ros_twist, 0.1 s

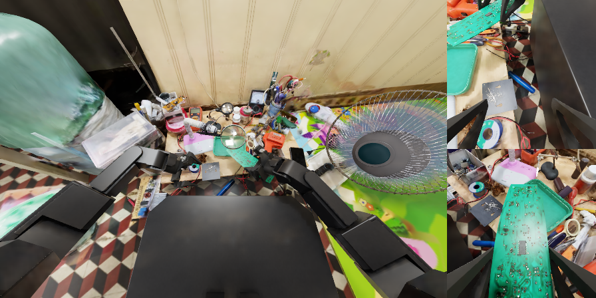R 443 -98 127, 47 57 -67, 77 -64 0, 72. L 390 138 131, -7 -76 -65, -100 8 1, 92. Base. Camera 217 23 646, 50 0 -87, 0 -100 0

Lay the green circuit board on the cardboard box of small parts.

right_twist: {linear: {x: -0.135, y: 0.097, z: -0.132}, angular: {x: -0.08, y: 0.17, z: 0.57}}
right_gripper: {position: 0.061}
left_twist: {linear: {x: 0.000, y: 0.000, z: 0.000}, angular: {x: 0.00, y: 0.00, z: 0.00}}
left_gripper: {position: 0.092}
cmd_vel: {linear: {x: 0.000, y: 0.000}, angular: {z: 0.00}}
